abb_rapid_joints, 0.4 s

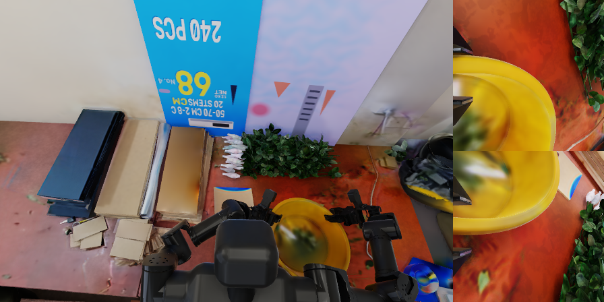R joints 4 -58 1 -79 -26 28 68, 400 -456 113, 30 63 -72, 67 -68 -31, 49. L joints -30 7 -59 -91 74 47 37, 388 -195 111, 36 -59 -72, -59 -74 31, 46. Camera -82 46 1350, 56 1 -83, 4 -100 2
T_ROB_R: MoveAbsJ [4.3,-58.4,1.3,-78.6,-26.2,28.1,68.2], vmax, fine, tool0;
T_ROB_R: g_MoveTo 48.9;
T_ROB_L: MoveAbsJ [-30.0,7.4,-59.5,-91.1,74.0,46.8,37.3], vmax, fine, tool0;
T_ROB_L: g_MoveTo 46.3;

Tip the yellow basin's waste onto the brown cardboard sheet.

T_ROB_R: MoveAbsJ [12.6,-61.4,-8.4,-78.2,-31.2,24.3,71.7], vmax, fine, tool0;
T_ROB_R: g_MoveTo 53.5;
T_ROB_L: MoveAbsJ [-27.8,16.1,-60.2,-105.7,78.5,43.2,42.8], vmax, fine, tool0;
T_ROB_L: g_MoveTo 53.7;
